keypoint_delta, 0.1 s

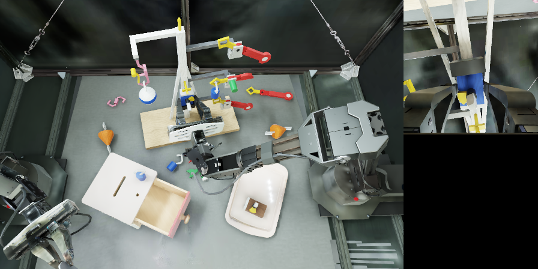R -32 660 406, -27 11 96, -96 -15 -25, 37. L -266 613 -9, 69 1 -73, -73 0 -69, 3. Camera 821, 1 91 42, 100 -1 0

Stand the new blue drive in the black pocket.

R500507500487498497510502502 L500500500504500503497500497
